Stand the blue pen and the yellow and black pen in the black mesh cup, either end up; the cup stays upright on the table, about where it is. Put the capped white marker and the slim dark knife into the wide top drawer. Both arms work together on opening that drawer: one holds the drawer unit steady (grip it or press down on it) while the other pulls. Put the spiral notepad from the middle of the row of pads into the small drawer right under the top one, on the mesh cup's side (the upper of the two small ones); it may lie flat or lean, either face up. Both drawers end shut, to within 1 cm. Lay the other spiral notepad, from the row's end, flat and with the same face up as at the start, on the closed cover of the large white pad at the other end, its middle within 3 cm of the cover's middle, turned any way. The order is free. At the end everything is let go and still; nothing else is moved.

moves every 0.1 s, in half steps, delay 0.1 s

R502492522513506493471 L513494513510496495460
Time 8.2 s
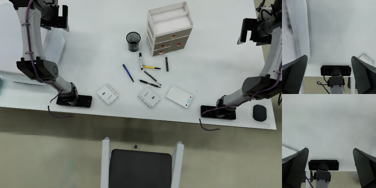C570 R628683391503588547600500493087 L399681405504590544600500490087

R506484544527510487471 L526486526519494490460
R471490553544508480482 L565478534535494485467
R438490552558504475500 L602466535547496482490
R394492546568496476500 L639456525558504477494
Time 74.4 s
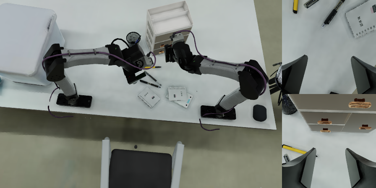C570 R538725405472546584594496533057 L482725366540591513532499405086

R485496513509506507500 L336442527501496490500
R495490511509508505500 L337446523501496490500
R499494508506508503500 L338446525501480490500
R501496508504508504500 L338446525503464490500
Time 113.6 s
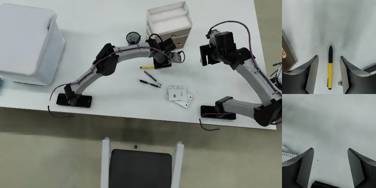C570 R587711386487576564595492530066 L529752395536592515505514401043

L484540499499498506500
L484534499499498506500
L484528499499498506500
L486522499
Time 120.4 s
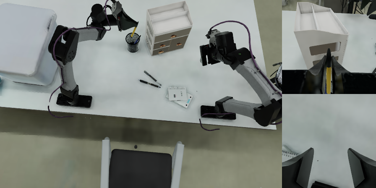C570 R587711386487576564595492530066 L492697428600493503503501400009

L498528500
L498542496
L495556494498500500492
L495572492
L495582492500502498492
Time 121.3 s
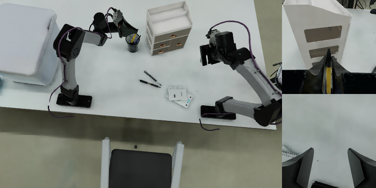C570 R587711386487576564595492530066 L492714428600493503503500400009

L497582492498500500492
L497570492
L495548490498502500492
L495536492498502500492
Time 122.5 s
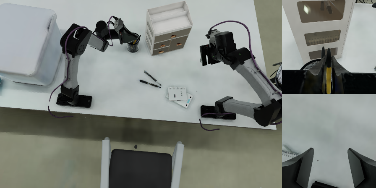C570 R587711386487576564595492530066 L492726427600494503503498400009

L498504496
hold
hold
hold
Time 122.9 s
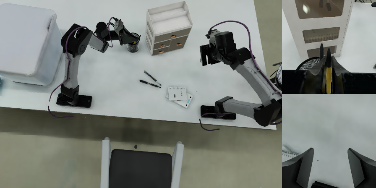C570 R587711386487576564595492530066 L492727427600494502502498400009

hold
L500500500500498500520
L500500502500498500520
L500500502500498500517
hold
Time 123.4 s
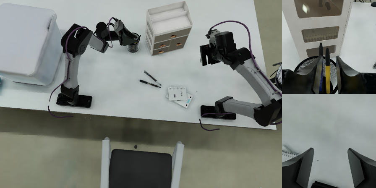C570 R587711386487576564595492530066 L492727426600494502502497400028

hold
hold
hold
L500496502
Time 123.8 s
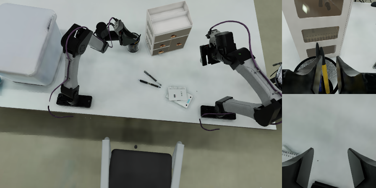C570 R587711386487576564595492530066 L492727426600494502502497400028

L500494502498500502500
L500488502496500502500
L500482502494500505500
L496472504489496507500
L493460507485490511500
L470444501480480518500
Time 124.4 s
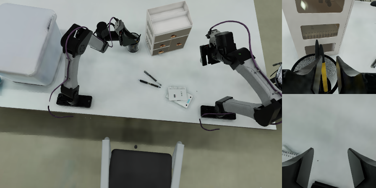C570 R587711386487576564595492530066 L491728426600498503503491400028

L449440495474468526500
L413444474473458531500
L388452460473450533500
L378458445479448530500
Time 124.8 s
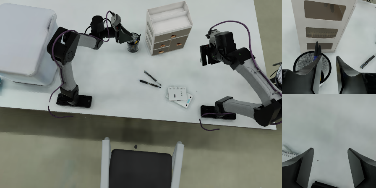C570 R587711386487576564595492530066 L481716422598510519521481404028

L384456442482448528500
L422456455494462519500
L451458468501478510500
L474486484499488508500
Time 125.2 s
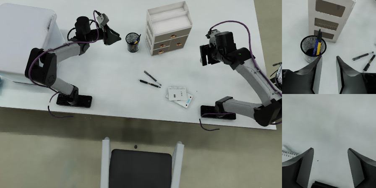C570 R587711386487576564595492530066 L468704414591516538540483410028

L483506491495492507500
L489508495497494506500
L492500497
L494494497
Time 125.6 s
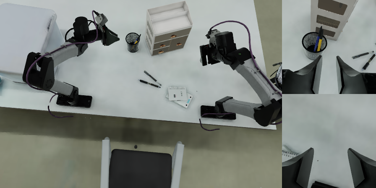C570 R587711386487576564595492530066 L467706413589520540544480412028

L494490497
L496488496
L498490496
L498496498
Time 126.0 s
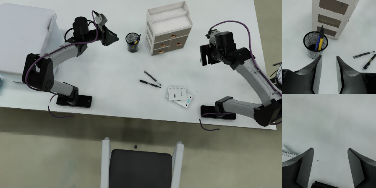C570 R587711386487576564595492530066 L466705413589520541544482412028

hold
hold
hold
hold
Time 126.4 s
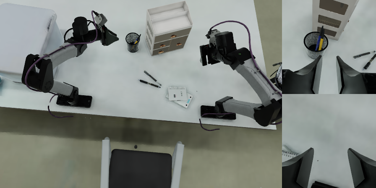C570 R587711386487576564595492530066 L466705413589520541544483412028

hold
hold
hold
hold
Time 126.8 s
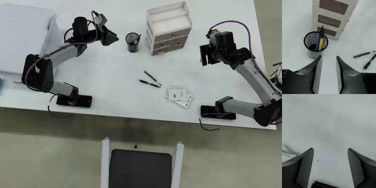C570 R587711386487576564595492530066 L466705413589520541544482412028

hold
hold
hold
hold
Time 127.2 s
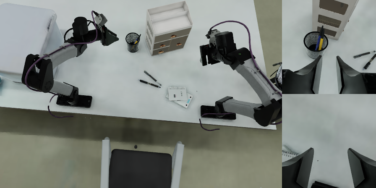C570 R587711386487576564595492530066 L466705413589520541544482412028

hold
hold
hold
hold
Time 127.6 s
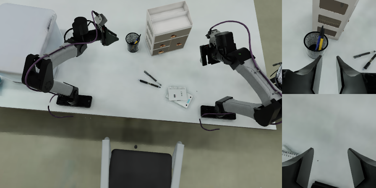C570 R587711386487576564595492530066 L466705413589520541544482412028

done
